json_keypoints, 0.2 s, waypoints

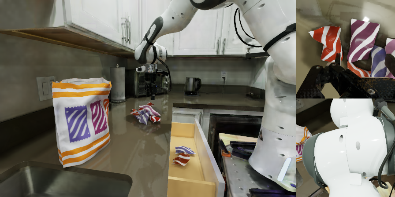R 557 -337 112, 1 -4 -100, -68 74 -3, 80. Camera 237 528 308, 35 -91 -21, -93 -36 1
{"arm": {"points": [556.1, -332.7, 232.4, 590.7, -373.9, 114.1, 523.1, -300.4, 110.9]}}

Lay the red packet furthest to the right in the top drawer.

{"arm": {"points": [594.7, -353.5, 227.8, 630.3, -389.5, 108.0, 559.5, -319.0, 107.5]}}
